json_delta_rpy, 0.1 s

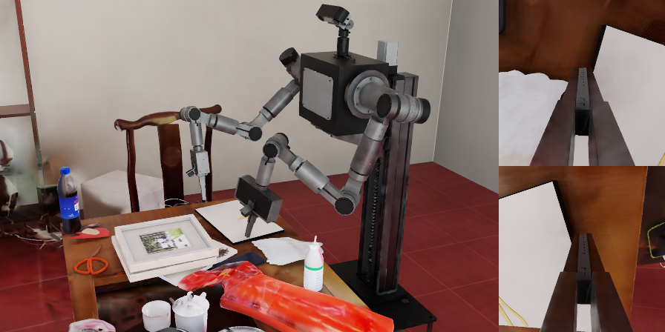R 448 -182 44, -3 23 -97, -10 -97 -23, 0. L 395 156 43, 17 -20 -97, 37 -89 25, 0. Camera 944 1676 864, -32 -88 -34, -94 34 0

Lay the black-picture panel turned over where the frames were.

{"right": {"position": {"x": -0.6, "y": 0.9, "z": -6.6}, "rotation": {"roll": -1.1, "pitch": -0.5, "yaw": 0.0}}, "left": {"position": {"x": -0.9, "y": -1.5, "z": -7.0}, "rotation": {"roll": 1.3, "pitch": 0.6, "yaw": 0.1}}}
